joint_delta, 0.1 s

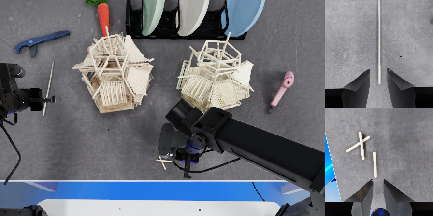R joints 49 95 60 -44 -4 -34, 207 -60 57, 4 18 -98, 99 -15 2, 13. L joints 13 86 53 -28 7 12, 349 364 85, 49 -1 -87, -1 -100 0, 21. Camera -3 10 848, 39 -2 -92, 0 -100 2

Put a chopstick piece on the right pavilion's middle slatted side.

R502499500502489499501 L500500500500500500501
